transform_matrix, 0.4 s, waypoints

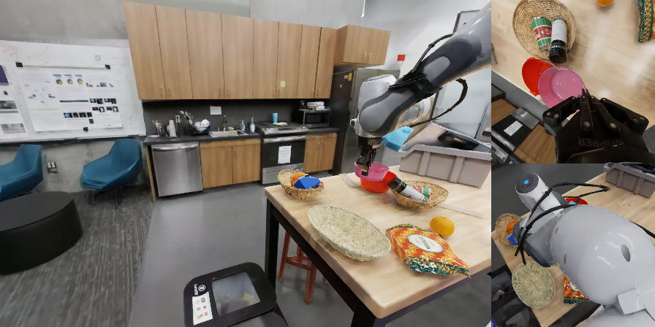R 482 -217 133, 8 -26 -96, -25 93 -27, 3. Camera 63 500 414, 85 -42 -33, -45 -89 -1
matrix: -0.965 -0.250 0.081 0.482 -0.263 0.929 -0.259 -0.217 -0.011 -0.271 -0.962 0.133; gripper: 0.003

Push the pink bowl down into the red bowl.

matrix: -0.994 -0.109 0.015 0.522 -0.110 0.966 -0.232 -0.329 0.011 -0.233 -0.972 0.127; gripper: 0.000
